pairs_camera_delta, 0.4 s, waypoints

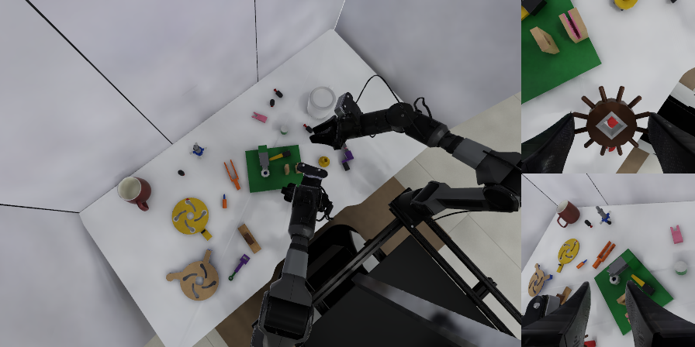R 156 -109 804, -83 11 55, 33 -69 64, 32. L 140 72 890, 14 7 99, 94 29 -16, 69. Camera 1022, 0 -20 -98

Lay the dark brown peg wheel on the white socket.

R: position x=+0 y=+0 z=+0 rotation rx=+0.0 ry=+0.1 rz=+0.0 | L: position x=-92 y=-17 z=+33 rotation rx=-0.3 ry=-3.2 rz=-3.1 grip=-11
